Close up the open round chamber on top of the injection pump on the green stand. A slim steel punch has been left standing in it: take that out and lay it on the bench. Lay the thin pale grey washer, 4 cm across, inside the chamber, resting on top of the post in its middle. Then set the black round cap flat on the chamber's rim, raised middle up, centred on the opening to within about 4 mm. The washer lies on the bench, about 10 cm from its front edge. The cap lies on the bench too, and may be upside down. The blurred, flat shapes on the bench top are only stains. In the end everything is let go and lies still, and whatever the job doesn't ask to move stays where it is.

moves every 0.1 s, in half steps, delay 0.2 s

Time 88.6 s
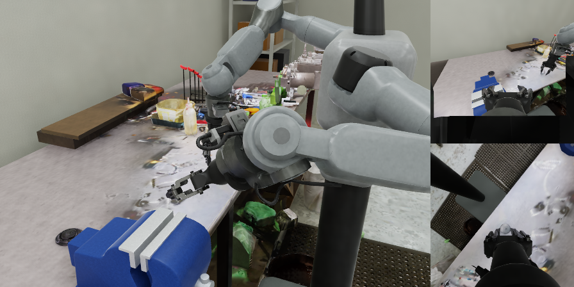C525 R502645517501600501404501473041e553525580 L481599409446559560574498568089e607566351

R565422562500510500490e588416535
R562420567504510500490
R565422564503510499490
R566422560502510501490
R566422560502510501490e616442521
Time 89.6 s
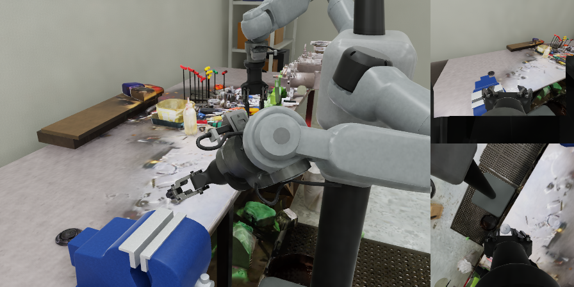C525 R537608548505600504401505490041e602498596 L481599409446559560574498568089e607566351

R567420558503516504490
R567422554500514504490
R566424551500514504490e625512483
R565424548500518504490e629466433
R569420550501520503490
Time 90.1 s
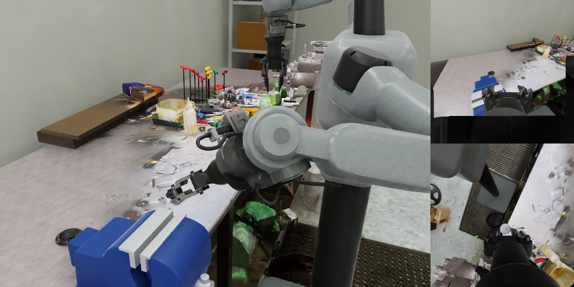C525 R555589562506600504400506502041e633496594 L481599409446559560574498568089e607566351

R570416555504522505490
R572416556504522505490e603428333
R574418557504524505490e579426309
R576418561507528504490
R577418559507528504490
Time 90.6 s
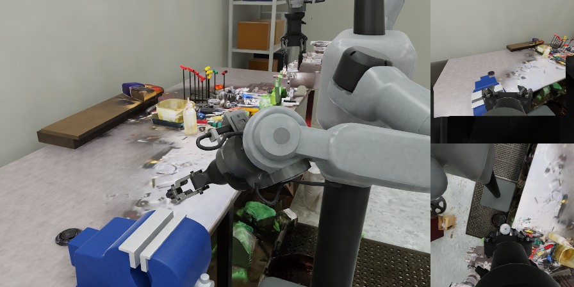C525 R573572573505600501401505515041e659483567 L481599409446559560574498568089e607566351

R579418556505526503490e470442301
R570434555504526500490e445452339
R561448555505528498490
R552458548503524499490
R535472532503516499490
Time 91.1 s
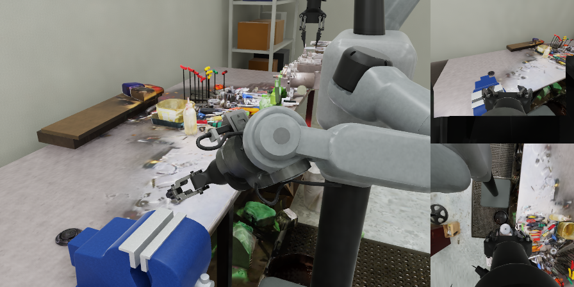C525 R591554586502600501406502534041e658470526 L481599409446559560574498568089e607566351

R532480537503518499490
R533484549499522502490
R536484555499522502490
R525488538499514502490
R517492532499512502490
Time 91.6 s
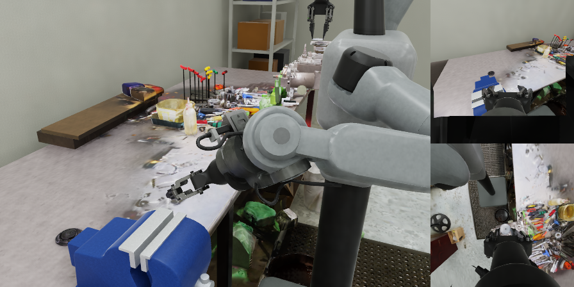C525 R601548598502600502414501551040e646465518 L481599409446559560574498568089e607566351

R517494532497514501490
R516496529497512501490
R514496525500510500490e495498518
R510496519500508500490
R508498515499506502490
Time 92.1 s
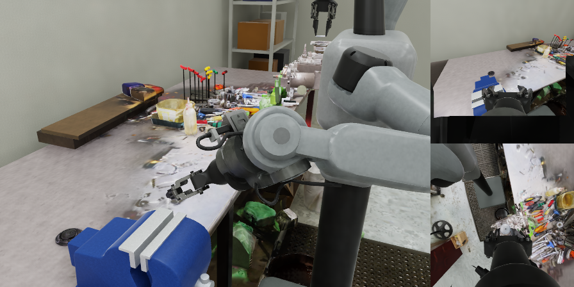C525 R605547605501600501419501559040e641463521 L481599409446559560574498568089e607566351

R507498513
R505498512499504502490
R504496514500506500490
R506496514500506500490
R503498506
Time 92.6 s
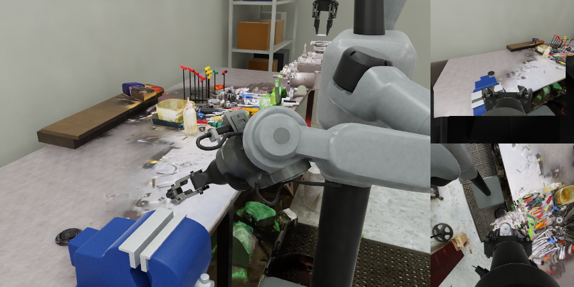C525 R607547610501600501423500564040e641463524 L481599409446559560574498568089e607566351

hold
hold
hold
R500510500
R500520500
R499524497e530508516
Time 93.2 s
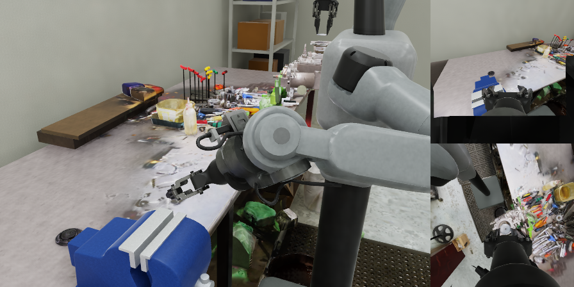C525 R607547611500600501424500565040e641463525 L481599409446559560574498568089e607566351

R499520497e536512517
R495516497
R496510498
R499510497
R498512499e518506509
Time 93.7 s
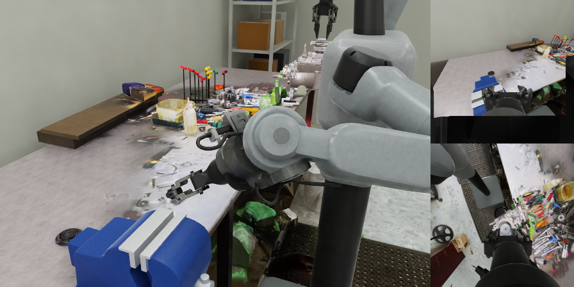C525 R608551611501600500424500565040e645465527 L481599409446559560574498568089e607566351

R498514499e519508510
R496508498
hold
hold
hold
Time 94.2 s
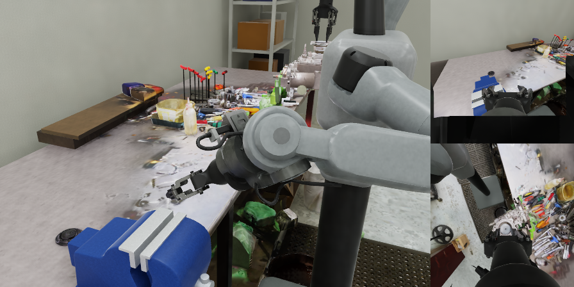C525 R608553611501600500424500565040e648465529 L481599409446559560574498568089e607566351

hold
hold
hold
hold
R498500499
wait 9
R498500499500500500514
hold
hold
R500500500500500500493
R500500500500500500491
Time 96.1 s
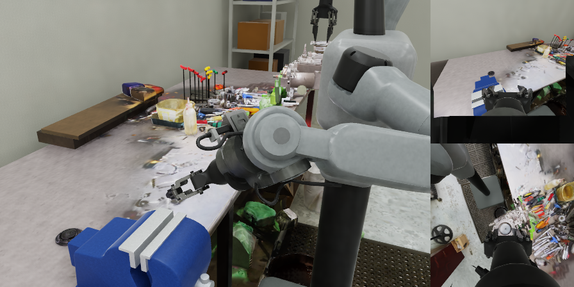C525 R607553610500600500424500565053e648465528 L481599409446559560574498568089e607566351

R500500500500500500493
hold
hold
hold
hold
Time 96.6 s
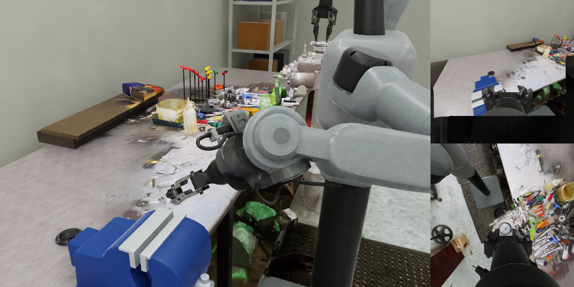C525 R607553610500600500424500565043e647465528 L481599409446559560574498568089e607566351

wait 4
R500476500
R500452500
R462434512508492511515
R428432521516488517515
R410432520519484524526
R408430519518482526518e548518516
R408430519518482526526e553522528
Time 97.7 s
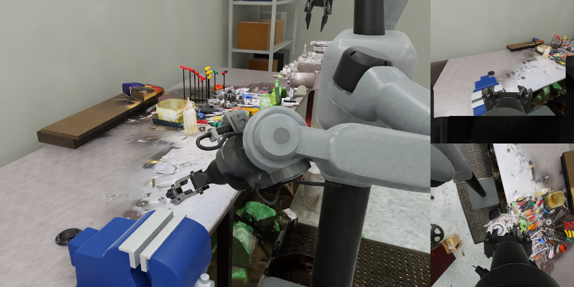C525 R597541612491599506420489559059e646465526 L481599409446559560574498568089e607566351

R402430518517480527518
R445458509510490515511
R486486504504498505500e513506509
Re511506508
hold
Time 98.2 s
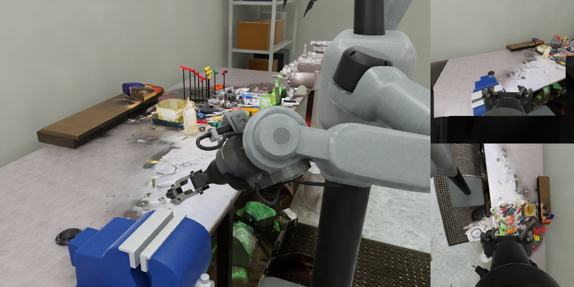C525 R578527615473595516417468547088e652467529 L481599409446559560574498568089e607566351

hold
hold
L488498505500502500500
L479496509498504499500
L474496511498506499500e463454476
L474496511498506499500e465442477
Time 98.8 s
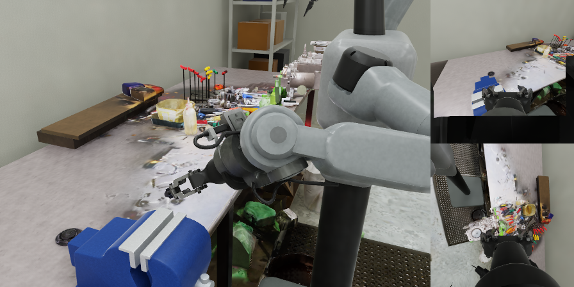C525 R578527616472595516418468547088e653468530 L480599410447559561575499567089e605565350

L476500507496504498500
L473496508497504501500
L472494510497506501500e460462486
L473494508e460452486
L476496507496504498500
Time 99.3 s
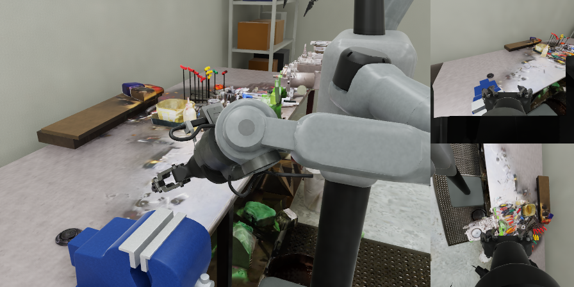C525 R578527616472595516418468547088e653468530 L472597413451560563578500562089e594557345

L475496509496506498500
L472494510497506501500
L473496508497506501500e461470493
L473494508e460468495
L473496508496504498500
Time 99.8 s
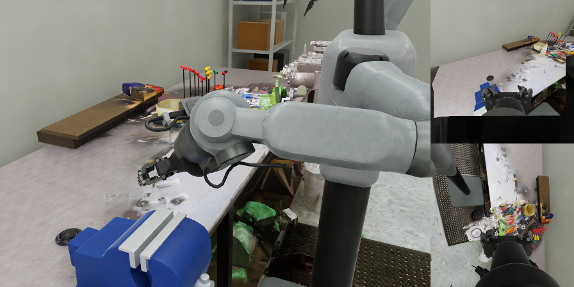C525 R578527616472595516418468547088e653468530 L467596416454562563581501559089e585551343

L472494510498506499500
L472494510497506501500
L473496508497504501500
L475494509498504499500
L473494508498506499500
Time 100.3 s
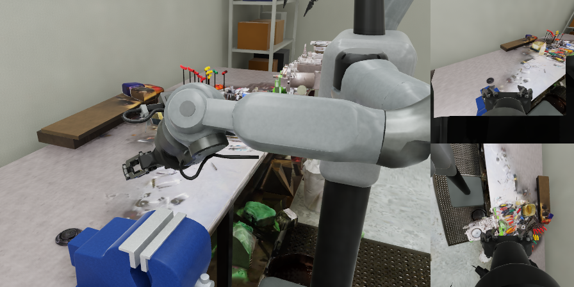C525 R578527616472595516418468547088e653468530 L460595419457563564584501555089e575548342

L470494509497506501500
L470496509497504501500
L473494508498504499500
L473494508498506499500
L473494508
